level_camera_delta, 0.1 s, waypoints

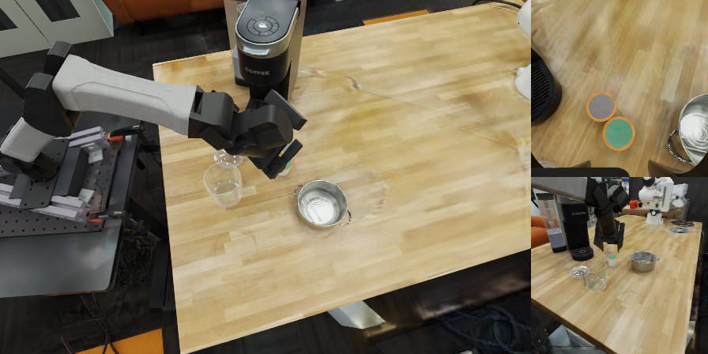R 13 562 330, 51 76 41, 62 1 -79, 64. Camera 664, 0 89 45, 100 1 0

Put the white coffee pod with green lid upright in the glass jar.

R504509502499498499501
